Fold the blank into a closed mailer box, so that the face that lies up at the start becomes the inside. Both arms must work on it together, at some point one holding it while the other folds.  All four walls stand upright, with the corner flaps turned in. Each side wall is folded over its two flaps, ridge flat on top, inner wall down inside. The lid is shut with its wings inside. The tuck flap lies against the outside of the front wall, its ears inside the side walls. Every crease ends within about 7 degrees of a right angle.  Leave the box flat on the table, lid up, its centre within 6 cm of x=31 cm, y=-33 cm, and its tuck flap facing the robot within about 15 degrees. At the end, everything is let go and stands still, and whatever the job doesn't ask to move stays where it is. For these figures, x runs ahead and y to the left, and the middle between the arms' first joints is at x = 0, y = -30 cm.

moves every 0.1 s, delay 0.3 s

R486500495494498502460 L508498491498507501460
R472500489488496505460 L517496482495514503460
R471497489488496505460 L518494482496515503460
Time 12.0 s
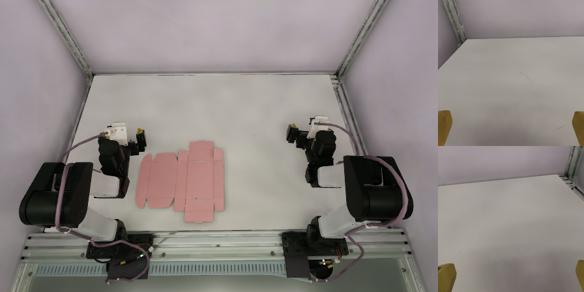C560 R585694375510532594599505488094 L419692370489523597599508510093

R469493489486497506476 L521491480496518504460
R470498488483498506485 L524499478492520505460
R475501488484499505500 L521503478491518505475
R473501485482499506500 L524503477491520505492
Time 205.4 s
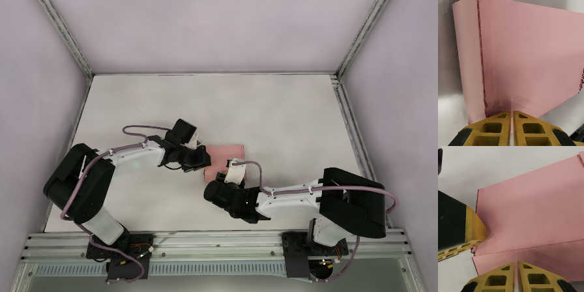C560 R505701330478557579591541496000 L498703338563577513577436505000

R523521484479506515500 L509479490506474488500
R522522483479506516500 L509478494507472488500
R520523482479505516500 L511474498508471486500
R519524483479505516500 L514470500510471483500
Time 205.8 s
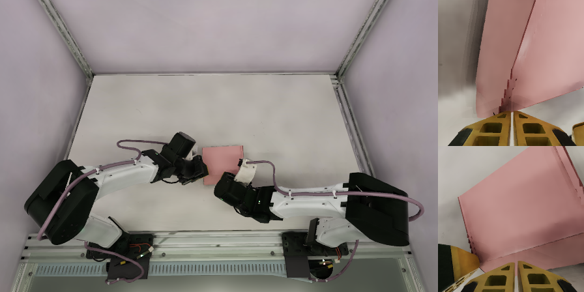C560 R509700327471563572580557482000 L495704327558579522576439522000

R517525483479505517500 L516473501510470482500
R515525484479505517500 L516477501510470482500
R512524485481504517500 L518481506509471482500
R506520487483504517500 L518482510509473482500
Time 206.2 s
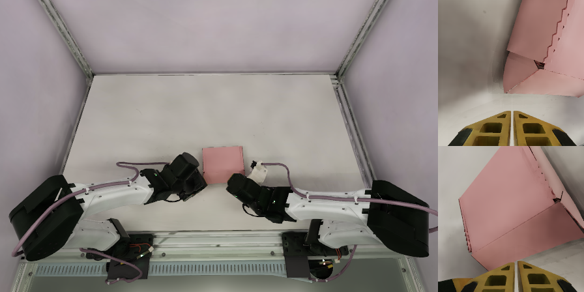C560 R513702324465567565569566469000 L494706321551580533571440537000

R502516489486503517500 L519482514509476482500
R499511491490501513500 L518482514508483483500
R499509493493499510500 L517484512507489485500
R499508494495499508500 L518484511507493485500
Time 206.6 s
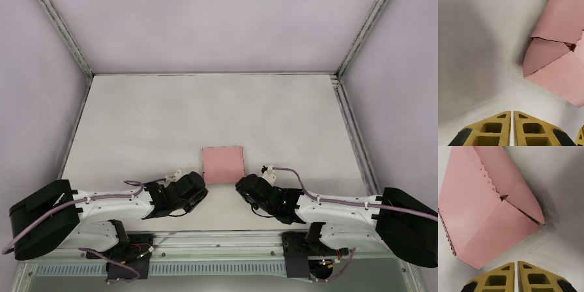C560 R518707320460572557557568454000 L494708318543577547559437550000

R501509494496499506500 L520486508507497487500
R502510493496499505500 L520487506506498487500
R502510494496499505500 L521487506506499487500
R502509495497499504500 L521485506506499487500
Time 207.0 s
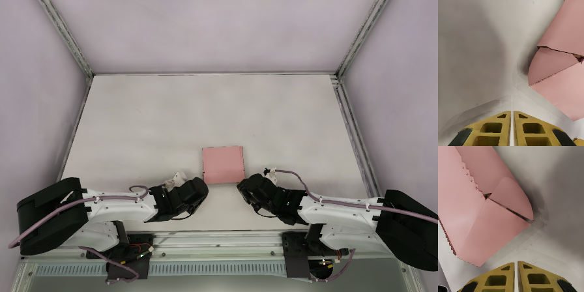C560 R518708319456572554551570449000 L494710320539575553552434555000

R502508495497499504500 L520483507506499487500
R501507495497498503500 L520480507506499487500
R500506496498498503500 L519480508506500488500
R500507496498498503500 L518481507506500488500
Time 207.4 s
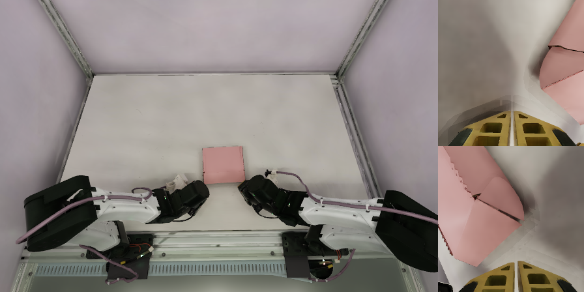C560 R519709318455572553549570448000 L494712319539575553551434555000

R500507496498498503500 L518481507506500489500
R501506497498499502500 L517482506505500489500
R499503498 L514484506504500491500
R499501499 L511486505503500492500
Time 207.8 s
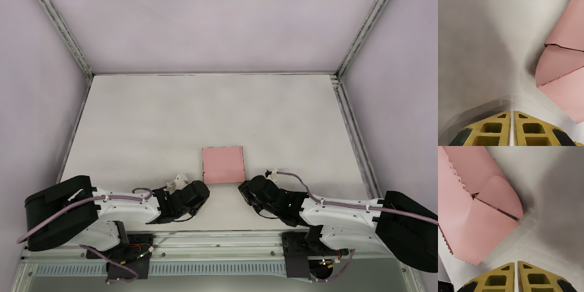C560 R519710318453571552548570448000 L495711320541573555549432554000

R500502499 L508489504503500495500
R501503499 L505492502502500496500
R502503499 L503494501
R502503499 L502496500
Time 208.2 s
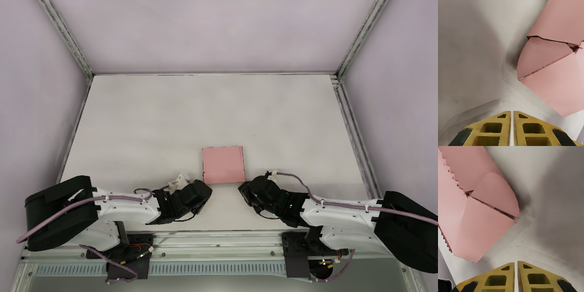C560 R518710318451570551547571448000 L498708321544570556546428552000

R501502500 L501498500
hold
hold
hold
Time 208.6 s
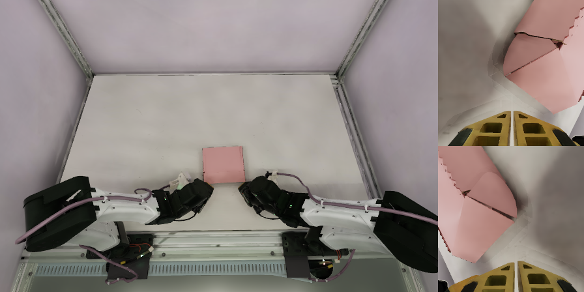C560 R519710317451571551547570447000 L499706321547567558543426551000

hold
L500491501499503501500
L501482502499506501500
R500491500 L503476506499514502500
R500483500 L507474510498521504500
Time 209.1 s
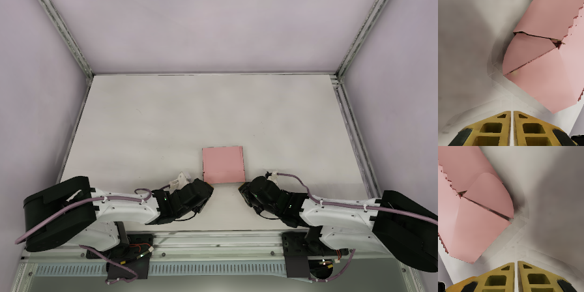C560 R519711317452571551548570447000 L499706321547567558543426551000

R496484503503503502500 L509481516497526505500
R491486506506505504500 L511488516497530506500
R490493508507508504540 L511496516496533506500
R487492511510510506540 L512502515496535506500
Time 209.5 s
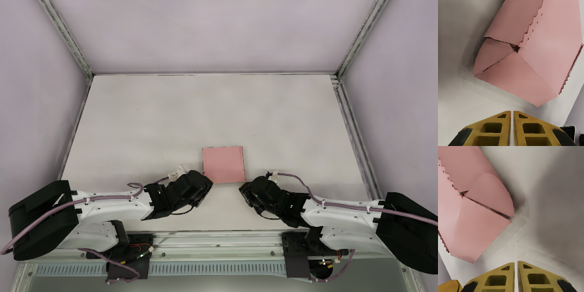C560 R519708317451570551546571447000 L500698326553566553548425546000

R487490514512512508540 L513506515495536505500
R488489516513513509521 L513505513495535504500
R493489514511511508512 L511503506496528502500
R495490513510510508500 L509506502496525501500
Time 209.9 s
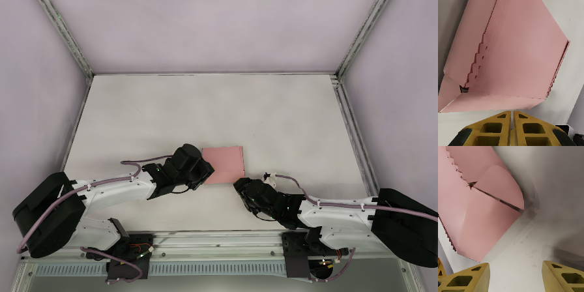C560 R516709317452568556544573448044 L501696333559569541559428536000

R496492511509509507500 L507510499496521500500
R496494509509509506500 L506512503496518500500
R497493507508508505500 L505510503496515500500
R498494507508508504500 L505506501496511499500
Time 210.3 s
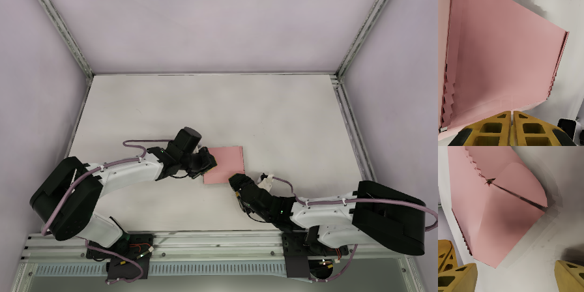C560 R512708321453560564535580451060 L503697336565572526568430522000

R498495508508509504500 L505505500497508498500
R497496508508509505500 L503507499496506498500
R499496506506507503500 L503509499496505498500
R501498505504505501500 L502511500496504498500
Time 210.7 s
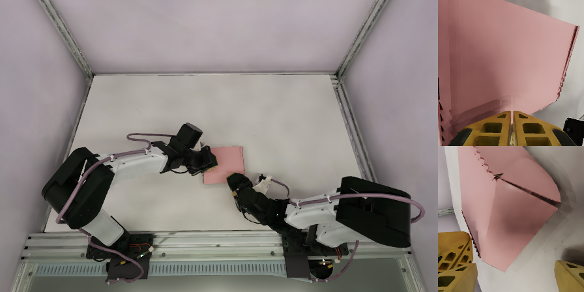C560 R509707322454553571527585454060 L504700337566573519571431516000

R502499503503503500500 L502509500497504498500
R502499502502503499500 L503506501498504498500
R503499502502502499500 L502505501498504498500
R503499501502502499500 L502505500497504498500
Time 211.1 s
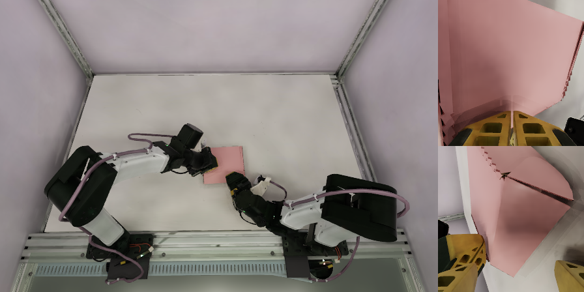C560 R508707324455549575522587457060 L504702337566573517572432516000

R502500501 L502505500497503498500
L502505500497503498500
L502503501498503498500
L502503500498503498500
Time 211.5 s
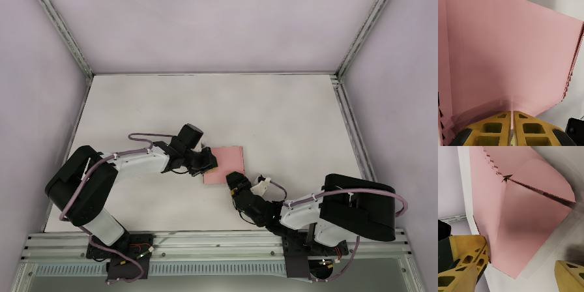C560 R508706324456548576522588457060 L504702337566573517572432515000

L502503500
L501503500
L500503500
L499503499
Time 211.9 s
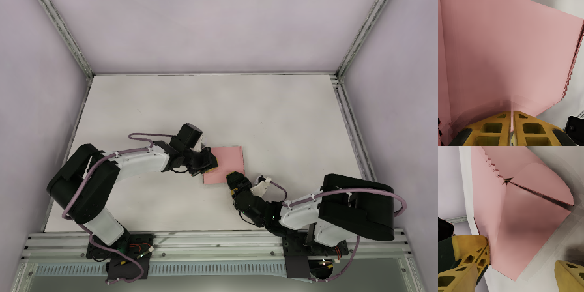C560 R509707324457547577522588458060 L505702337568572515570430514000

L498503499
L498503499
L498503499
R500502502 L498503499
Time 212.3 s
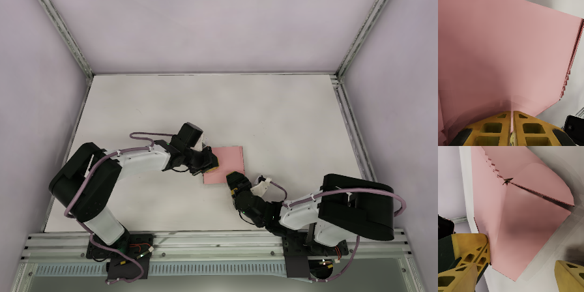C560 R509707325457547577521588458060 L505702337569571514570430514000

R500504504 L498503499
R500505505 L498503499
R500505506 L498503499
R502506508 L498503499
R500500500500500500500 L498503499
R500500500500500500500 L498503499
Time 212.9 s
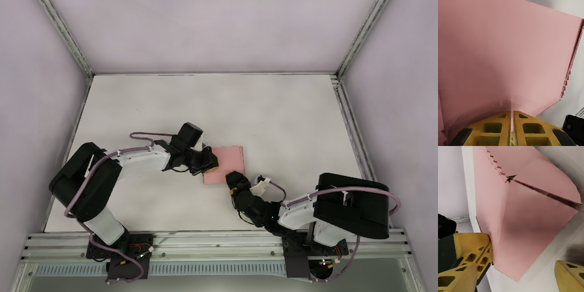C560 R508706325456545578520589459060 L505702337569571514570430514000

L498503499
L498503499
L498503499
R501501502497500498500 L498503499
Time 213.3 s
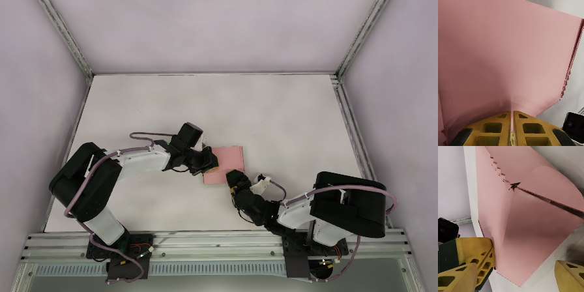C560 R508706327457545578519589460060 L505702337569571514570430514000

R501502502494499496500 L498503499
R499503502492498494500 L498503499
R498505501490497493500 L498503499
R496505501491496495500 L498503499
R496505501493497497500 L498503499
R496503501494497499500 L498503499
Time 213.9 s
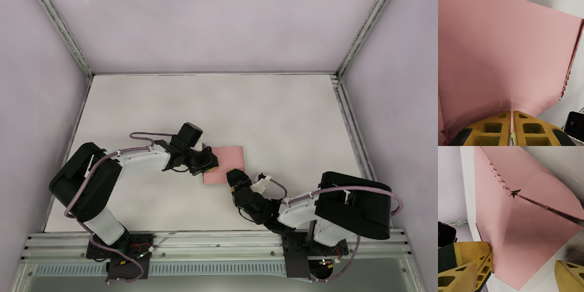C560 R509707328459549577523587457060 L505702337569571514570430514000

R496503502495497499500 L498503499
R496502502496497499500 L498503499
R496502503496497498500 L498503499
R496502503497497498500 L498503499
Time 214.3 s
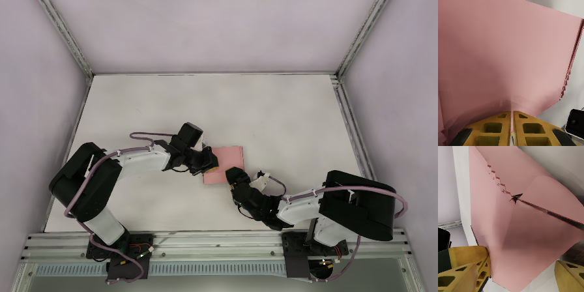C560 R509707328459552575524586454060 L505702337569571514570430514000

R496502504497497498500 L498503499
R496502503498497498500 L498503498
R496502502498497498500 L498503498
R496502502498498498500 L498503498
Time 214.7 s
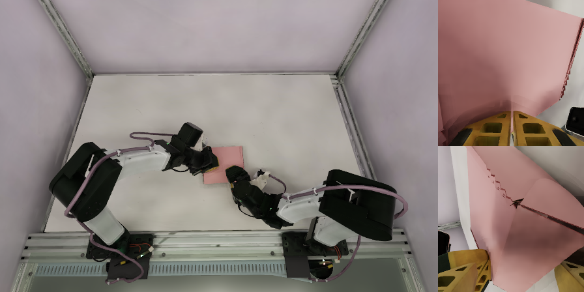C560 R509707329459553575524585453060 L505702337569571514570430514000

R496502502498498498500 L498503498
R496502502498498498500 L498503498
R496501501498498498500 L498503498
R497501500 L498503498
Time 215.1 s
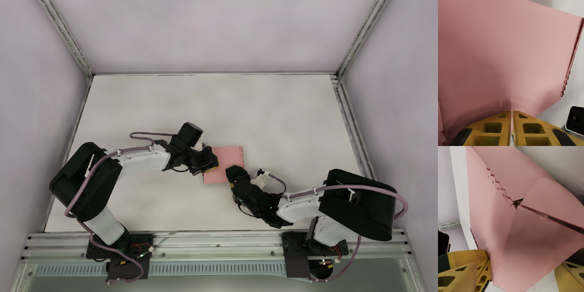C560 R509707330459553574524585453060 L505702337569571514570430514000

R498501500 L498503497
R498501499 L498503497
R498501499 L498503497
L498503497
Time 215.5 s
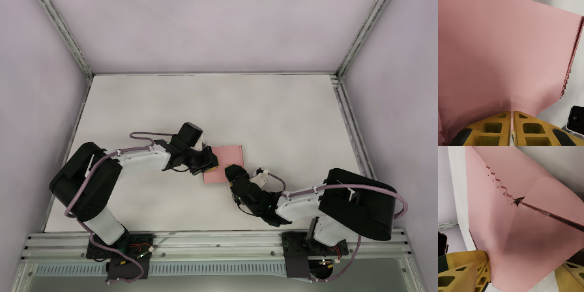C560 R508708330459554573525584452060 L505702337569571514570430514000

L498503497
R499498498 L498502497
R499495498 L498503497
R499493497 L498503497
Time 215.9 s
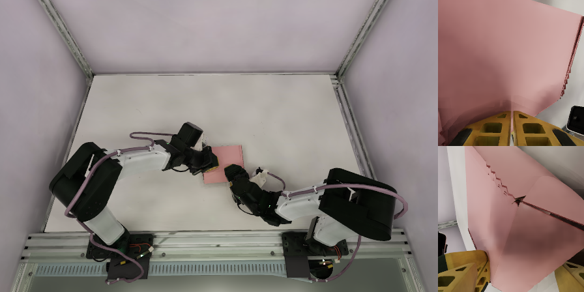C560 R508708330459555573526584452060 L505702337569571514570430514000

R500491496 L498502497
R500488496 L498503497
R499486496 L498503497
R498485497501500503500 L498502497
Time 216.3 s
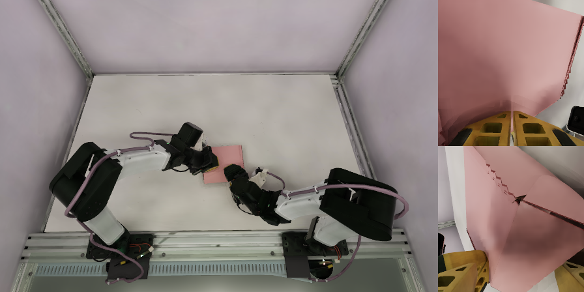C560 R508708330460556572528583451060 L505702337569571514570430514000

R498484498501500503500 L498503497
R498483499502501504500 L498502497
R497483499502501504500 L499502498
R497484500503501504500 L499502498
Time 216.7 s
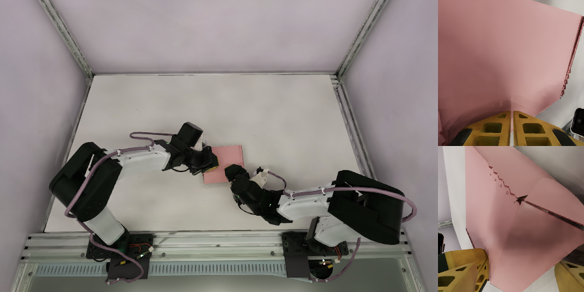C560 R509707329460558571529582450060 L505702337569571514570430514000

R497485500503501505500 L499502498
R497486501503501505500 L499502498
R497486501503501505500 L499502498
R497486501503501505500 L498502498
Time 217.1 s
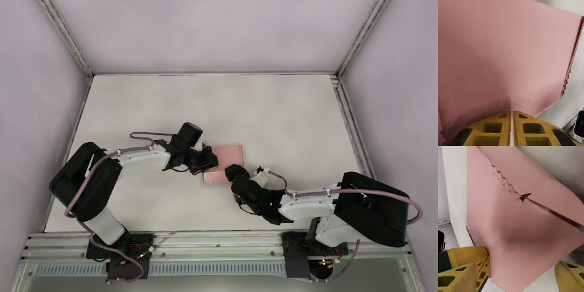C560 R509706329460559571530581450060 L505702337569571514570430514000

R497487501503501505500 L498502499
R497489502503502504500 L498502498
R497491503502502504500 L499502498
R498494503502502503500 L499502498
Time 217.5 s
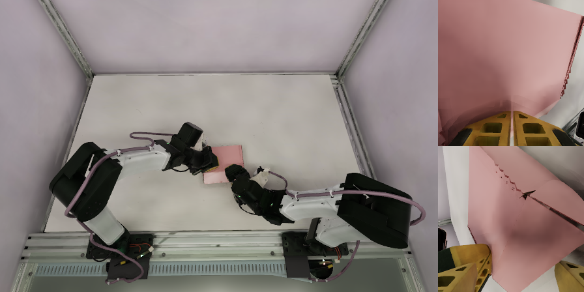C560 R509705328459558571530581450060 L505702337569571514570430514000

R499495503502502503500 L499502498
R499495503502502502500 L498502498
R499496503502502502500 L498501499
R500499502 L498502498
